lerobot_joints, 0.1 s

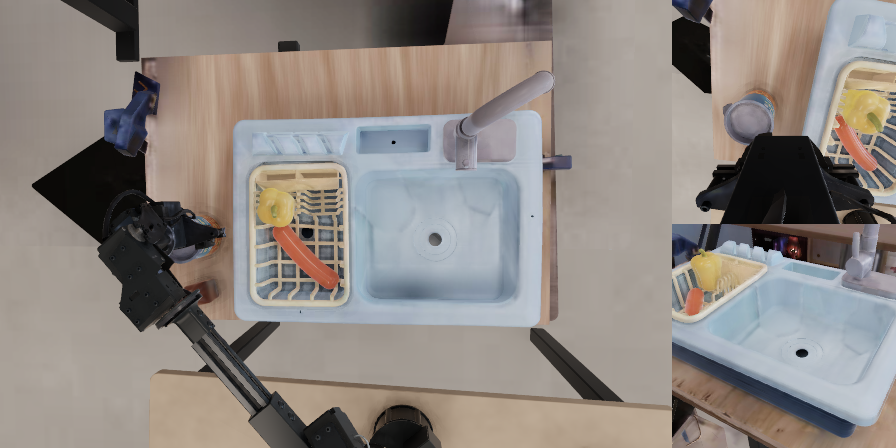R joints 39 24 -29 -1 93 32, 312 250 117, 0 0 -100, 13 -99 0, 21. Camera 349 -6 739, -4 13 -99, -2 -99 -13
{"j1.pos": 39.1, "j2.pos": 24.3, "j3.pos": -28.9, "j4.pos": -1.1, "j5.pos": 93.0, "j6.pos": 31.6, "grip.pos": 45}

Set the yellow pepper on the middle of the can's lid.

{"j1.pos": 30.7, "j2.pos": 18.9, "j3.pos": -22.0, "j4.pos": -0.5, "j5.pos": 90.9, "j6.pos": 15.3, "grip.pos": 57}
